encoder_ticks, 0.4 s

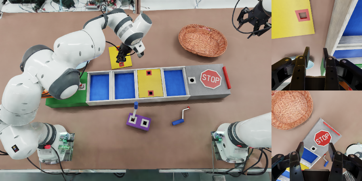R joints 17 -23 -13 -125 -5 104 57, 446 -504 390, -1 0 -100, -76 -65 1, 57. L joints -54 43 9 -78 10 95 39, 468 141 127, -11 50 -86, -99 -8 8, 27. Camera -80 9 1036, 34 2 -94, -1 -100 -2
2243,1792,1900,623,1990,3236,2700,57,1438,2541,2148,1165,2158,3129,2487,27

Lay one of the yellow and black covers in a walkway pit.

2243,1791,1900,623,1990,3236,2700,58,1433,2676,2154,1287,2165,3109,2410,27
